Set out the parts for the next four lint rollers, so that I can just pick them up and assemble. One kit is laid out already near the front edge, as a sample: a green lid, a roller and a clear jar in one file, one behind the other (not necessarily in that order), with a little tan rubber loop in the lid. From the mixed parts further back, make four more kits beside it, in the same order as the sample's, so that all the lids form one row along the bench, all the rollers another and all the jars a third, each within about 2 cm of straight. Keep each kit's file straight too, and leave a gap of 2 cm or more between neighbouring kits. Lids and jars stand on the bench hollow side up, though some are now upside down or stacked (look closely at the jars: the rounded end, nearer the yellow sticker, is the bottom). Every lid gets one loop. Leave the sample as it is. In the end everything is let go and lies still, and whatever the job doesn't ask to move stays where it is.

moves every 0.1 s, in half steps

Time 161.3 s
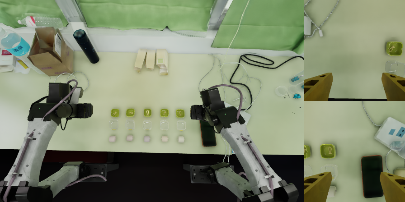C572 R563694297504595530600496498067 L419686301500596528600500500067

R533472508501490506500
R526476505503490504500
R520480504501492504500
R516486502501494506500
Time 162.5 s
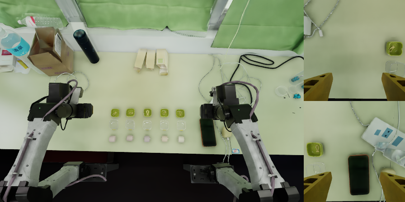C572 R572693298504597526600495502067 L419686301500596528600500500067

R496490503501498506500
R498492504
R498496500
hold
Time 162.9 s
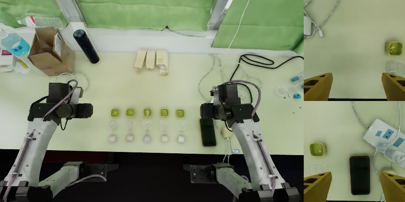C572 R572692298502596526600497503067 L419686301500596528600500500067

hold
hold
hold
hold
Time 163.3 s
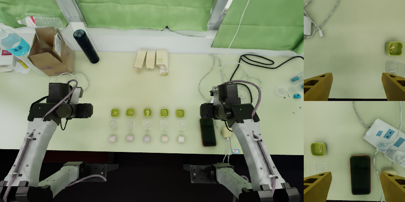C572 R571692298501597526600498503067 L419686301500596528600500500067

hold
hold
hold
hold
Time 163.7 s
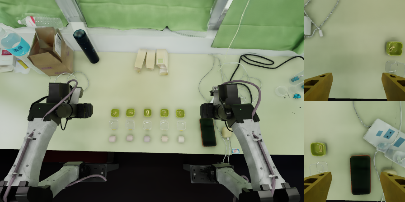C572 R571692298501597526600498503067 L419686301500596528600500500067

hold
hold
hold
hold
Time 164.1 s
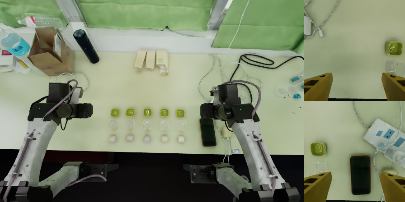C572 R571692298501597526600498503067 L419686301500596528600500500067

hold
hold
